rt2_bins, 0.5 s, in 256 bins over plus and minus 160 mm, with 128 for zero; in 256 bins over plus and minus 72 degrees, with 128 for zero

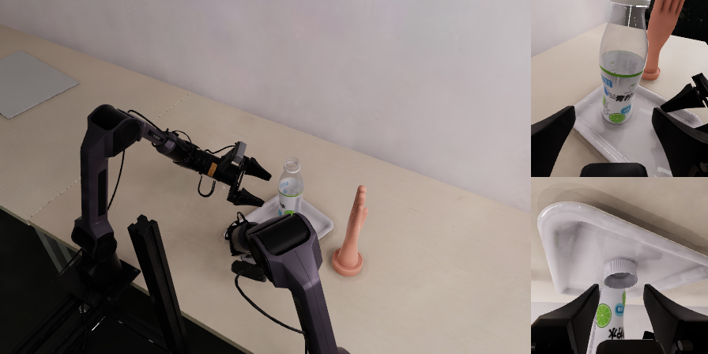R 285 13 45, 66 13 -74, -19 98 -1, 55. L 375 87 110, 34 -85 -40, -93 -38 3, 99. Camera -334 -387 970, 60 40 -69, 54 -84 -1

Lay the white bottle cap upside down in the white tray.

0 110 125 155 128 128 128 112 128 128 128 128 128 128 1
